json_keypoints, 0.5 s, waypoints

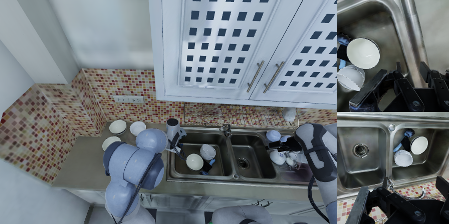R 339 -500 566, 24 33 -91, -8 94 32, 88. L 460 53 303, 3 -5 -100, 32 95 -4, 40. Camera -105 68 1345, 67 3 -74, 5 -100 0
{"right": {"points": [310.5, -540.0, 676.0, 343.1, -550.9, 549.0, 334.4, -449.1, 584.0]}, "left": {"points": [456.8, 59.1, 422.5, 469.8, 81.8, 301.5, 450.7, 24.4, 303.9]}}

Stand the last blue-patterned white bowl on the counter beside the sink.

{"right": {"points": [310.5, -539.9, 676.0, 343.1, -550.8, 548.9, 334.4, -449.0, 583.9]}, "left": {"points": [456.8, -32.6, 271.9, 459.1, -19.3, 148.9, 457.6, -79.0, 157.2]}}
